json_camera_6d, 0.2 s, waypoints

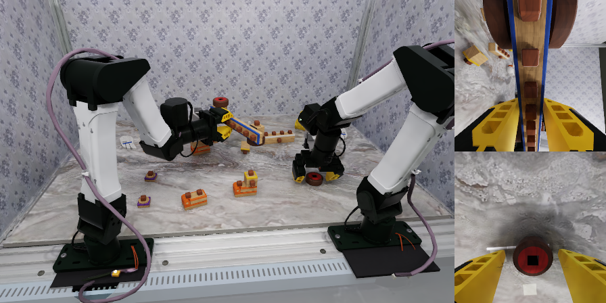R 264 79 850, 0 71 70, 100 0 0, 79. L 5 -90 843, 81 -28 51, 0 -88 -48, 31. Camera 510, 0 -87 -50
{"right": {"position": [0.264, 0.079, 0.850], "rotation": [-0.002, -0.700, 0.714, 1.000, -0.001, 0.002], "gripper": 0.079}, "left": {"position": [0.005, -0.090, 0.843], "rotation": [-0.580, -0.395, 0.713, 0.002, -0.876, -0.483], "gripper": 0.031}}

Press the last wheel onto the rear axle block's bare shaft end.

{"right": {"position": [0.264, 0.079, 0.850], "rotation": [-0.002, -0.701, 0.713, 1.000, -0.001, 0.002], "gripper": 0.039}, "left": {"position": [0.005, -0.090, 0.843], "rotation": [-0.580, -0.395, 0.713, 0.002, -0.875, -0.483], "gripper": 0.000}}
